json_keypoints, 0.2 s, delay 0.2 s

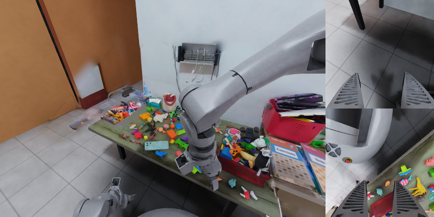R 337 -158 142, 9 -28 -96, 95 31 0, 75. L 403 249 -169, 48 0 -88, 0 -100 0, 119. Base. Camera 40 24 670, 84 0 -54, 0 -100 0
{"right": {"points": [326.2, -124.1, 257.0, 292.0, -172.6, 142.3, 382.8, -143.3, 142.5]}, "left": {"points": [345.3, 249.2, -64.3, 403.2, 179.7, -169.3, 403.0, 318.5, -169.6]}, "base": [0.0, 0.0, 0.000]}

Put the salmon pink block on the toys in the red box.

{"right": {"points": [326.1, -124.1, 257.1, 292.2, -172.3, 142.3, 382.6, -143.4, 142.7]}, "left": {"points": [345.3, 249.2, -64.3, 403.2, 179.8, -169.3, 403.0, 318.5, -169.5]}, "base": [18.8, -6.6, 0.026]}
